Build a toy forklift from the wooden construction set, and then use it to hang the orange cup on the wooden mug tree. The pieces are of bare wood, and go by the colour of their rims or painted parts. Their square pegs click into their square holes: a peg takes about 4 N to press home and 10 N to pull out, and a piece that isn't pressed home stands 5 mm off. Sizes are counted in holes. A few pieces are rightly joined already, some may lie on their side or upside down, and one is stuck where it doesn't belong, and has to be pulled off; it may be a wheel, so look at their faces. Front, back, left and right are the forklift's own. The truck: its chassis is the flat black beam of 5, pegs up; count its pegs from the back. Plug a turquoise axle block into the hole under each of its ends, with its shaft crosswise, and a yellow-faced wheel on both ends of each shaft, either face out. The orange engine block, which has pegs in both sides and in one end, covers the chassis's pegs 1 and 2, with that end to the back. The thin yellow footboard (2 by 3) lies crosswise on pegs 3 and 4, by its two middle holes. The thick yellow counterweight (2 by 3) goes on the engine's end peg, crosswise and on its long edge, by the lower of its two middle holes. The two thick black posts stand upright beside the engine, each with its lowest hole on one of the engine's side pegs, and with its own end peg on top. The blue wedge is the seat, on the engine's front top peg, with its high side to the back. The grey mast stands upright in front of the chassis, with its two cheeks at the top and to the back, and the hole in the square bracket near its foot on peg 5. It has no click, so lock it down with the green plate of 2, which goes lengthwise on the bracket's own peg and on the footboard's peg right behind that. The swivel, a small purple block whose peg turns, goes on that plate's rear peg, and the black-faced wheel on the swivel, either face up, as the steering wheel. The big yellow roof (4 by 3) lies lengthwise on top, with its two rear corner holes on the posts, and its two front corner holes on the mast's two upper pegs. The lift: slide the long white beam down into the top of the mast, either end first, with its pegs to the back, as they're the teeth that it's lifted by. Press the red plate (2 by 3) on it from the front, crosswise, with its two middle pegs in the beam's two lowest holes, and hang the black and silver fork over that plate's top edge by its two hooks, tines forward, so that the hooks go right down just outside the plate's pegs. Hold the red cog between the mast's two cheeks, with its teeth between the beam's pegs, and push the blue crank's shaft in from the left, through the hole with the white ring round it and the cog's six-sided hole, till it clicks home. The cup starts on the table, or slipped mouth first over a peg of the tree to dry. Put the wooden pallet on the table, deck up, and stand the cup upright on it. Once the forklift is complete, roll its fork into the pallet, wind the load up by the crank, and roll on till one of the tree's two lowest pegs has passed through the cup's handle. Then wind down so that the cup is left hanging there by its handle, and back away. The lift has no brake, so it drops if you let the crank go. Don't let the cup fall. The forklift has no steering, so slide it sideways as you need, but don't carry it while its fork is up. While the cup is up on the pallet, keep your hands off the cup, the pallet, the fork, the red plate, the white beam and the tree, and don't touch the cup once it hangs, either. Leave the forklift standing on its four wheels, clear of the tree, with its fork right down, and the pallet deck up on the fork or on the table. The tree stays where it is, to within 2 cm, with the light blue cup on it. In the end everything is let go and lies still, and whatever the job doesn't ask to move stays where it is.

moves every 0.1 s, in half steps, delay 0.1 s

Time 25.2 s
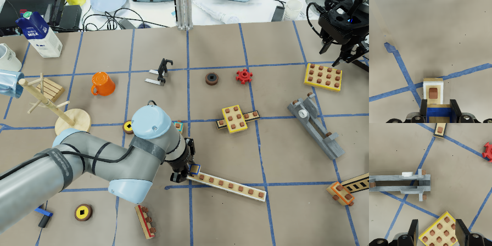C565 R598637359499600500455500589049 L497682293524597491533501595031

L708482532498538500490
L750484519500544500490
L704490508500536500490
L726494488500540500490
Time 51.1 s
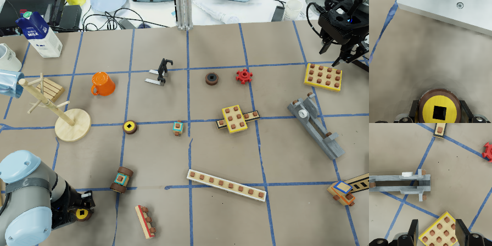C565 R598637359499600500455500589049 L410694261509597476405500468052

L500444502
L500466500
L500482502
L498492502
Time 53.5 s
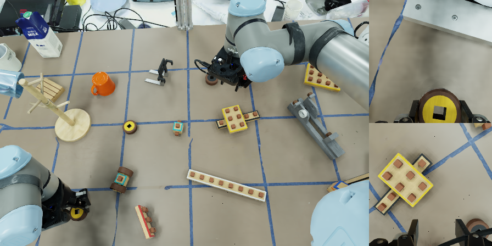C565 R527665355499600500415499552049 L409687261508597476405500468052

R323576418500458498500
R303586394500452498500
R313584386500454500500
R339574396500460500500
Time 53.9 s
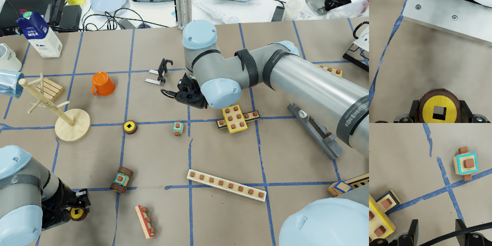C565 R502675344500600500406500534049 L409687261508597476405500468052

R383554421500470500500
R429536449500482500500
R462520470500490500500
R482512484
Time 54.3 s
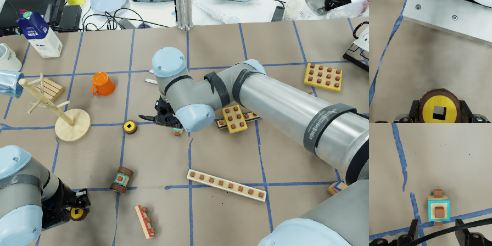C565 R486682334500600500402500521049 L409687261508597476405500468052

R492508492
R496506496
R500504498
hold
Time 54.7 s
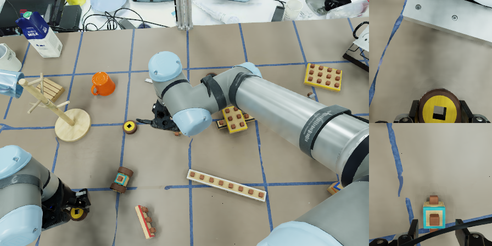C565 R485683333500600500402500520049 L409687261508597476405500468052

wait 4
R502506502
R502514500
R502522500
R502526500
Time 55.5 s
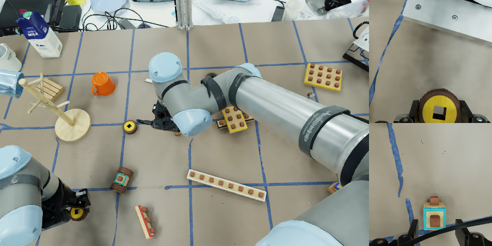C565 R485684333500600500402500519049 L409687261508597476405500468052

R502528500
R502526500
R502524500
R500522500
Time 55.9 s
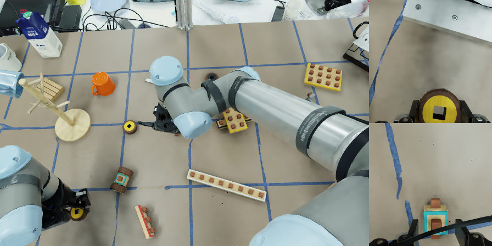C565 R485687333500600500402500519049 L409687261508597476405500468052

R500520500
R500518500
R500516500
R500514500
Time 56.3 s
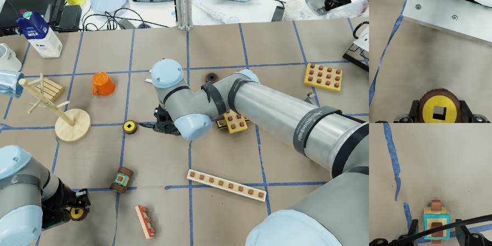C565 R485689333500600500402500519049 L409687261508597476405500468052

R500514500
R500512500
R500510500
R500510500
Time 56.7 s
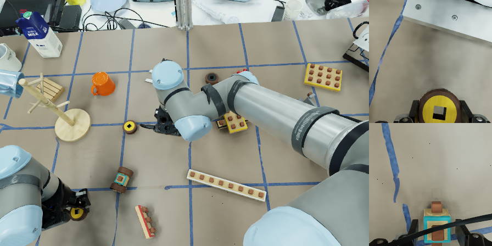C565 R485691333500600500402500519049 L409687261508597476405500468052

R500510500
R500510500
R500508500
R500508500
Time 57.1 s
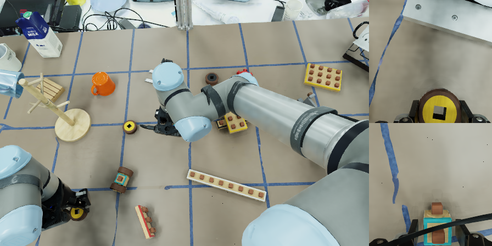C565 R485692333500600500402500519049 L409687261508597476405500468052

R500508500
R500508500
R500508500
R500508500
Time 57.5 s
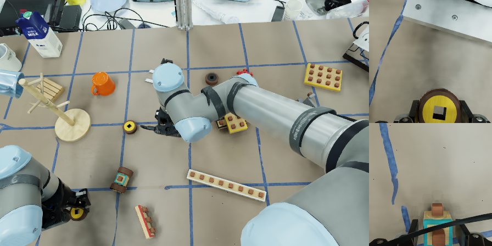C565 R485693333500600500402500519049 L409687261508597476405500468052

R500508500
R500506500
R500504500
hold
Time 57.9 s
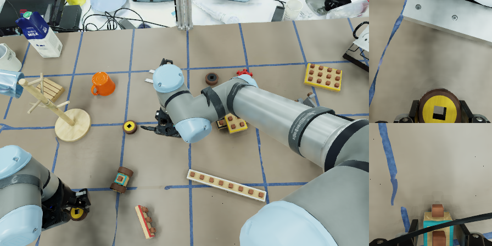C565 R485694333500600500402500519049 L409687261508597476405500468052

hold
hold
R498500500500500500460
R498500500500500500460
R498500500500500500460
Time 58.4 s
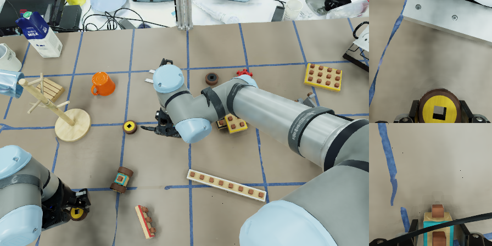C565 R485694333500600500402500519049 L409687261508597476405500468052

hold
R500500500500500500460
R500498500500500500469
R500500500500500500469
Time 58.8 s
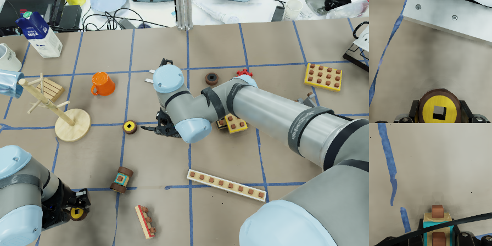C565 R485694333500600500402500519032 L409687261508597476405500468052

R500500500500500500469
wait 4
R500464500
R500428500
R500428500
R500440502
R500462500
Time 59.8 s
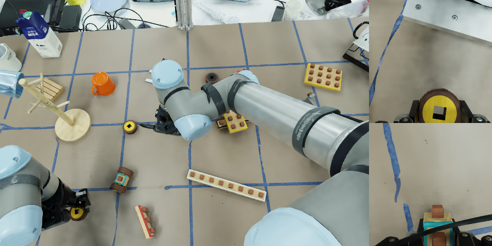C565 R485689333500600500402500519032 L409687261508597476405500468052

R500478500
R500488500
R500492500
R500494502
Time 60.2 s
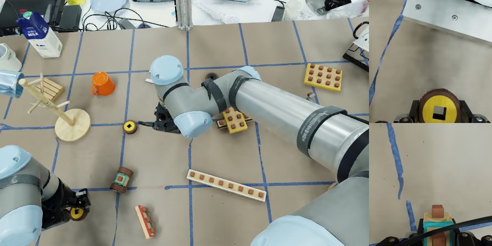C565 R486686333500600500402500519032 L409687261508597476405500468052

hold
hold
hold
hold
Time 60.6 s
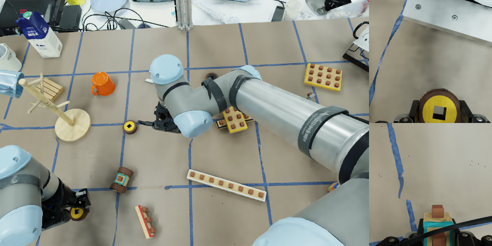C565 R485685333500600500402500519032 L409687261508597476405500468052

hold
R496504494496500502490
R484508482486502506490
R466512462472504512490
R443514439454506518490
R423508417436512527490
R405494401422518533490
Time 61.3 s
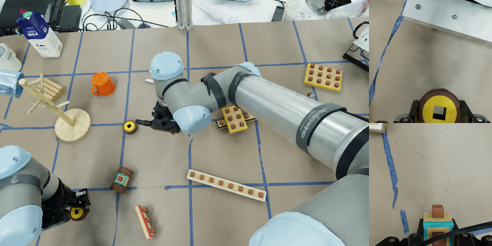C565 R482686329495599490402497521032 L409687261508597476405500468052

R391472395412524537490
R383448399406530539490
R381428411406536537490
R385414429410538535490
